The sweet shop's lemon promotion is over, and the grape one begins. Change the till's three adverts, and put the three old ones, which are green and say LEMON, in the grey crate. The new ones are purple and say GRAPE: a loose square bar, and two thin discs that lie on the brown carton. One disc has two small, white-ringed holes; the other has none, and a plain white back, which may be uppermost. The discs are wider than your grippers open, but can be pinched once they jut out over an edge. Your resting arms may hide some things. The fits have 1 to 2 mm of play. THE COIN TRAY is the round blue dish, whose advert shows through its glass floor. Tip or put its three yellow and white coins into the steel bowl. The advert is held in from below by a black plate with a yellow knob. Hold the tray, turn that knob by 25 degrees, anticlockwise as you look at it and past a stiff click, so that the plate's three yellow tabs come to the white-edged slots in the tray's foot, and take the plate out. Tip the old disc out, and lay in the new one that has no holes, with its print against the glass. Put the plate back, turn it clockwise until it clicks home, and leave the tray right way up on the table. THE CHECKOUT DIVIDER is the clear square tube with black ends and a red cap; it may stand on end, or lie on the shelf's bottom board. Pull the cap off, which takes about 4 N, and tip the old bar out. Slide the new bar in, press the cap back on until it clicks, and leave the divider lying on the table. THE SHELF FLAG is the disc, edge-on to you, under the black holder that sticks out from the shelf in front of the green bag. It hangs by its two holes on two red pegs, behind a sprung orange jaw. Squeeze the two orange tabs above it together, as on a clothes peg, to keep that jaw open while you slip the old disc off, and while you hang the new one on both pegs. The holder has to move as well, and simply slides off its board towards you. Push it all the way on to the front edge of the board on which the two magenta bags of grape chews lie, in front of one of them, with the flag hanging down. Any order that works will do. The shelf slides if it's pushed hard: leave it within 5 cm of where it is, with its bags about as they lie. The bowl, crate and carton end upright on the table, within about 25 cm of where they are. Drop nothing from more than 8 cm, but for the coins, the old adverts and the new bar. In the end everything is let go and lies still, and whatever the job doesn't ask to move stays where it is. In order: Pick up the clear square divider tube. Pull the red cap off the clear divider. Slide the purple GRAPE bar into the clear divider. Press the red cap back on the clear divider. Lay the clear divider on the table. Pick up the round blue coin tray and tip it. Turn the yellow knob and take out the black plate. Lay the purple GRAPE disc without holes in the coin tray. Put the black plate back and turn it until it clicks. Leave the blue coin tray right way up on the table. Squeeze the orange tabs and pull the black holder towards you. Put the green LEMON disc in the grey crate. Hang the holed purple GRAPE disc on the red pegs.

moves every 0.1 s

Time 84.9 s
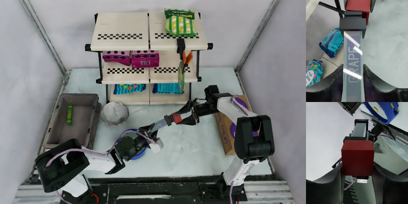C556 R527687353408540498532571438040 L504693345575505566546568443028

R492486496499499504490
R493485496499499504490
R492489497500499501490
R492493497501499498490
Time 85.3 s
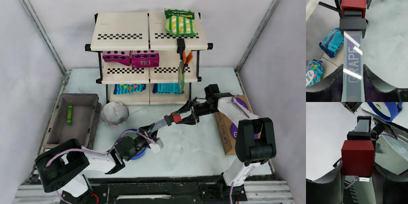C556 R526685352408540499532572438040 L504693345575505566546568443028

R491496498502498495490
R490497498502498493490
R490498497502498492490
R491499497502499491490
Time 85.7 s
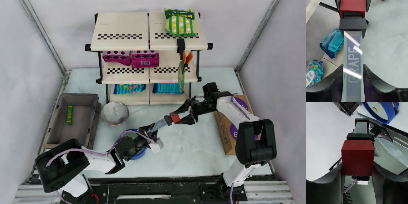C556 R524684352411545499537571440040 L505693345575504566547568443028

R492501497502500493490
R490503496501500495490
R489505496500499496490
R487506495
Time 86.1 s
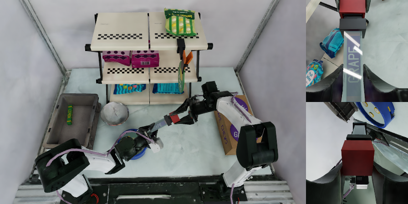C556 R523685352415552502542570442040 L504693345574504567547568444028

R486508494499498499490
R486508494499498499490
R488507493
R491506494
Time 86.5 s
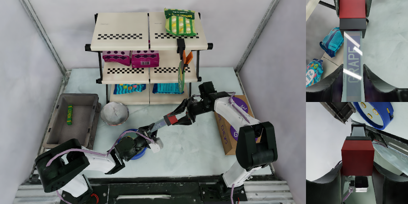C556 R521686351416554501544570443040 L504694345574505567547568444028

R494505495
R494504495
R494504496
R494504495
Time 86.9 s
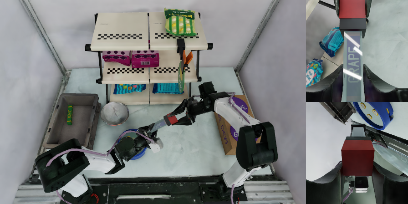C556 R521686351416554501543569443040 L504694345574505567546568443028

R494504496
R494503496 L501498501
R494501496 L501497501
R495500496 L502496500
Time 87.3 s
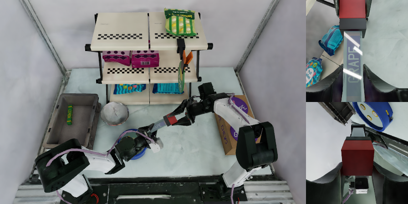C556 R521687351416554502543569442040 L504695345574506567546568443028

R496499495 L502495500
R496499495 L503495500
R496499495 L503495499
R496499495 L503495499
R497499495 L503495499
R497499495 L503495499
R497499495 L503495499
R497499495 L503495499
R497499495 L503494499
R497499495499498501526 L503494499
R497499495499498501526 L503495499
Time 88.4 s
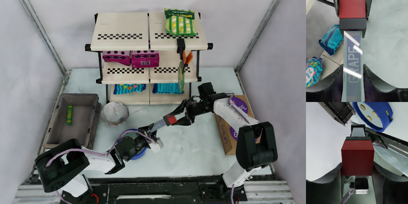C556 R520687351416554501544569443051 L504695345574507567546568443028

R497499495499498501525 L503495499
R504500501 L502495500
R510501506500504500500 L502495501
R509502507500504499500 L501495501
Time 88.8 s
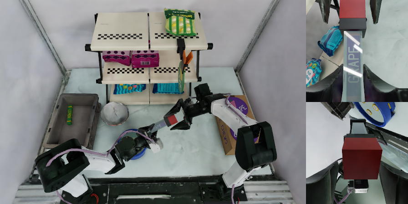C556 R518687348415553498545569443065 L504695345574506566545568443028

R508502506500503499500 L501495501
R503500504 L501495501
R501500502 L501496501
R513492501 L500497501
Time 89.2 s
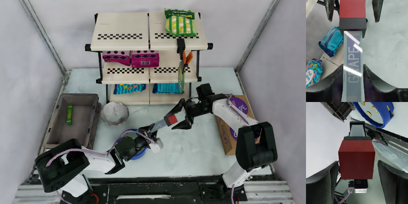C556 R519687349415553499544569442065 L504694345575505566546568443028

R526484501502500499500 L500498501
R536476500 L500498501
R531474498511495500500
R521476491516490500500
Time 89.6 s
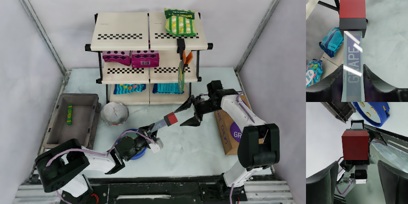C556 R530682351416554503543570443065 L504694345575505566546568443028

R511482487521486500500
R506483488525484500500
R505484491528485500500
R505484493529485500500
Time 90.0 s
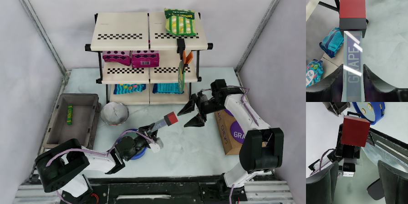C556 R532679347416554503549579463065 L504693345575505566546568443028

R505483495530486500500
R505483497530486499500
R505483498531486499500
R504482498531486499500
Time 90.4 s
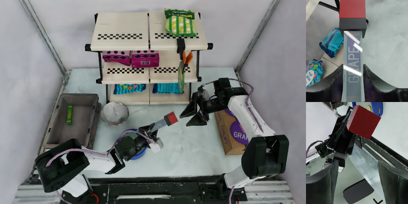C556 R534675346415553506552585491065 L504693345575505566546568443028

R504482498531487498500
R504482499531487498500
R503481499531487498500
R502482500531487498500
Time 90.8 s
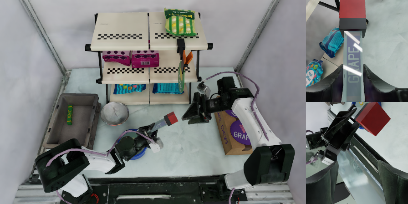C556 R535671344415552511553583519065 L504693345575505566546568443028

R501482500531487498500
R499482499531487498500
R498482500532487497500
R496482500532487497500
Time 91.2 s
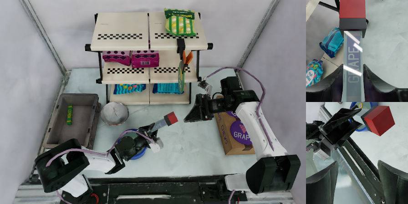C556 R536667342415550515551574544065 L504693345575505566546568443028

R495483501533486497500
R493485502533485497500
R492487503532485497500
R491488503532485497500
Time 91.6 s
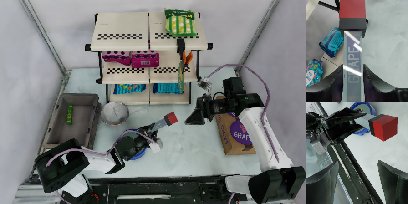C556 R535663340413547518546559567065 L504693345575505566546568443028

R490489503532485496500
R489490502532485496500
R489492503531485496500
R489495504531486495500
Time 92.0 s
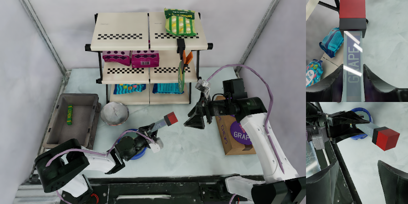C556 R533659338412543518536537586065 L504693345575505566546568443028

R489496505530486495500
R489497505530486495500
R489496507531487494500
R489497508531487494500
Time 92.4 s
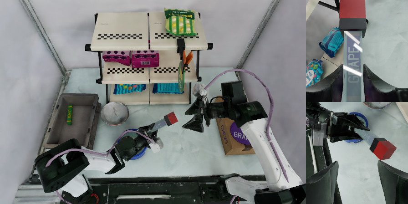C556 R530657336410540516524514596065 L504693345575505566546568443028

R488496508531487493500
R488496509531488494500
R488497509529489494500 L508508511495502502490
R489497510527490494500 L516515522491504505490
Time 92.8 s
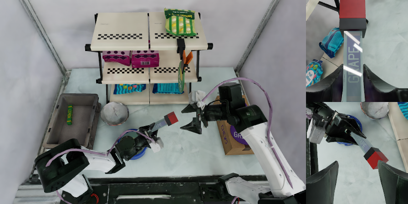C556 R527655334409539515511489599065 L505693346575505566546568443028

R489496511524491495500 L521521529487505506490
R488496511524491495500 L519534532481507509490
R487494511525491495500 L516546529476508511490
R488494510523493495500 L512546521477508510490
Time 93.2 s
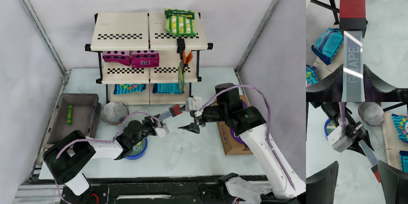C556 R524654334409539513501470595065 L511695359576515563542563434028

R486492511524492495500 L509547521474508509490
R484490511526491495500 L506548520471509508490
R480487512529490495500 L503547524468509507490
R477484513531489495500 L498547525466508506490
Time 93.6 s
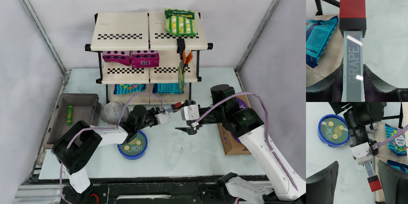C556 R520653333409540510489453588065 L513702370578530554536549421028

R473479515533490495500 L493546519465507504490
R470476517533490495500 L490545513463508503490
R465472520534490496500 L487542508462507502490
R461472522533491496500 L485538505462506500490
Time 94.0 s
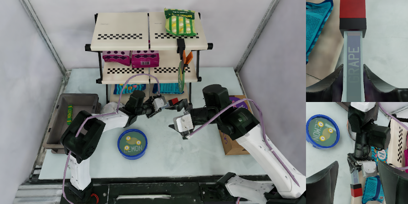C556 R512648332409540508477433570065 L510708381580543543534527410028

R457473523532491496500 L487540498467505499490
R454473522532492497500 L490545490472505499490
R463476521526495498500 L494543483478505500490
R462478520525496499500 L498539481483505500490
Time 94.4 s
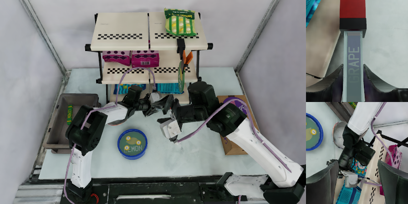C556 R501644333409542507467420550065 L506716383581549533533510406028

R462479519524496500500 L499530484488504500490
R460478517523495500500 L499524488491503499490
R469483516518497501500 L499521489492503499490
R473483516516498501500 L499520489492503499490
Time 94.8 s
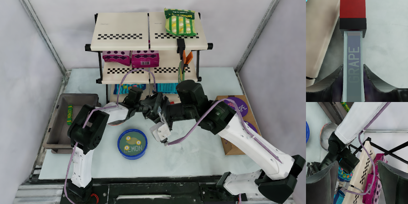C556 R492641335410542507463414535065 L507719382581550531532507405028

R476484514515499502500 L498518489493502499490
R473483512515498502500 L498516490493502499490
R474486511513498502500 L498516490493502499490
R477486512512499502500 L498517489493502499490
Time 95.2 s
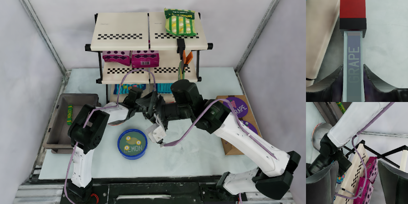C556 R488640335409542507461412527065 L507719382581550530531506405028

R479486512511500503500 L497516490493502500490
R479486511511500503500 L497513492494501500528
R479486510511500503500 L496509493496501501528
R478486511511499503500 L497506494497500501527
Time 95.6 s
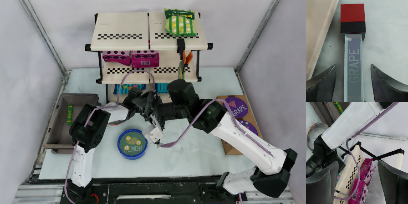C556 R485639335409542507461411522065 L507721381583549527529503404054

R482487511509500503500 L496508494497500502500
R484488511508501503500 L496509495497499503500
R487489510507501503500 L497506497498499502500
R487489509506501503500 L497505498
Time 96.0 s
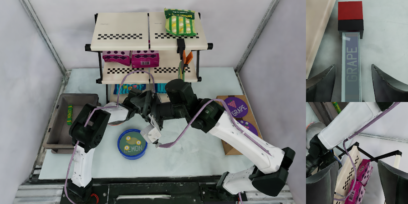C556 R484639336409542508461410519065 L507721380583549526529502404055

R488489509506501503500 L497505498
R488489509505501503500 L498504499
R489491508505501503500 L498502500
R493494505503501502500 L499502501
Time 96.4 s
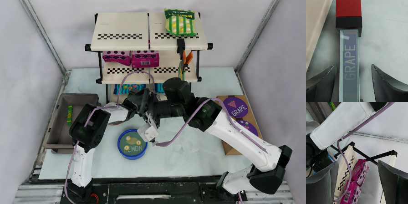C556 R481637337409539509462409516065 L507722379583550526529501404055

R497496503 L499501501
R500497501
hold
hold
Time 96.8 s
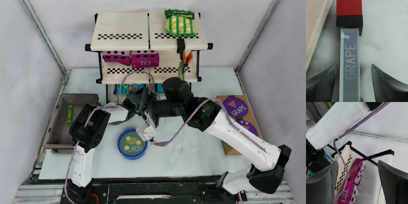C556 R480636338408538511464408515065 L506723379582551526530501405055

hold
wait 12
L490489497
L480479493
L474473491
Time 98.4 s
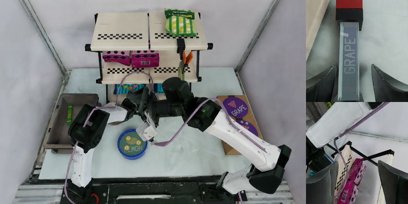C556 R480636338408538511464408515065 L505724378581552526531499405055

L471464484502503499475
L474462477503506498475
L476469469502508498482
L478475462501510498492
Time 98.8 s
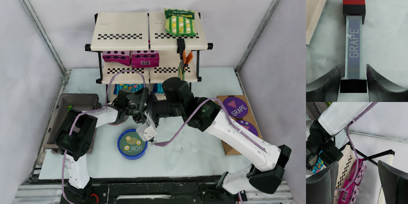C556 R480636338408538510463408515065 L493717372580555526533497406039

L481473461502511496492
L482472459503512495492
L489473468504511494490
R506498497497499499494 L489475468505511494490
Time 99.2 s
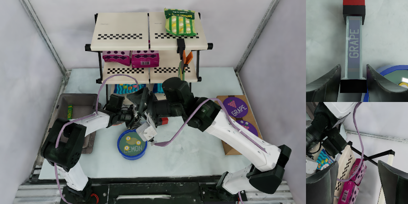C556 R480636338408538510463408515065 L487714361580556522529495404039

R512496495493499497494 L488478466505511494490
R518493494490498496500 L484482456503511494490
R516493495491499497500 L489483461501511494490
R516500495488499495500 L490486460501511494490
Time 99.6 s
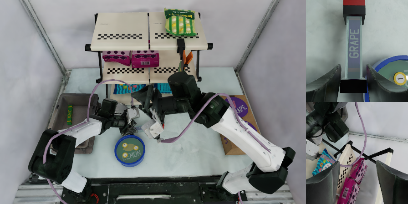C556 R485631336409540507462410519059 L480711352581555520525499403039

R516507493486498493500 L490489458501510494490
R519505493484498493500 L485492452501510494490
R516505494486498494500 L489492457499509494490
R514507492487498494500 L491493457499510494490
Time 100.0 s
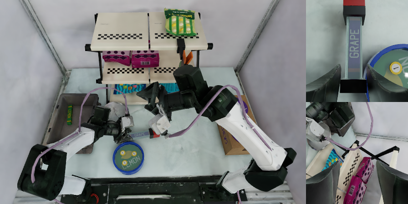C556 R490629336410544502458413527059 L474711341582555519522501402039

R513509491486498494500 L492496456500510494490
R513508493487498494500 L489499451499510493490
R512507495488498495500 L492498455498509493490
R508507495491498495500 L496498459498509493490
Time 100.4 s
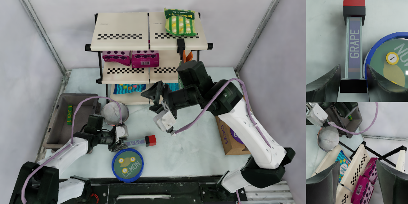C556 R494629334412548497454418534059 L470712331582554518519503402039

R505509495492498496500 L499499464498509493490
R503509496494498497500 L500500464497508493490
R502507497495499497500 L501502461493508493490
R502505499497499498500 L503502460491508492490
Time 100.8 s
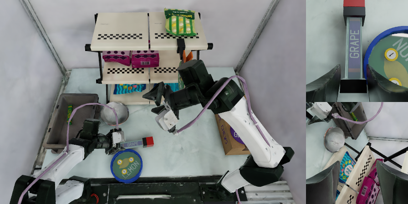C556 R495630333413550495452420537059 L467712330582553523519513403039

R501504500497499499500 L504504459488508492490
R500505500498499499500 L505505458486508492490
R500505500 L506506456484509492490
R500504500498499499500 L506507454483509492490
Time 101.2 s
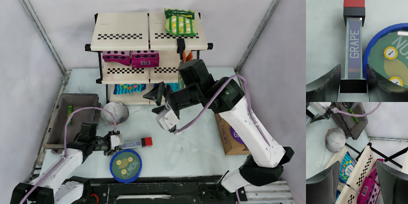C556 R496630333413550494452421538059 L465712329582552525518519403039

R500504500 L506508452481509492490
R500504501 L507508452480508492490
L508508453479508492490
L509508454478508492490
